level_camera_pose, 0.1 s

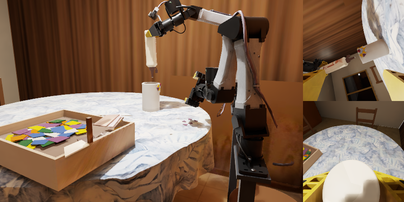R -15 -71 1235, -89 45 8, 9 1 100, 55. L 184 175 1038, -31 6 95, -35 92 -17, 94. Camera 326, 0 22 98, 100 0 0
R496482559411545508509501600055 L546544509469506595465592483094

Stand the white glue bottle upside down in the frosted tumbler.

R496480559409540506507501600015 L546545509469507595465592481094
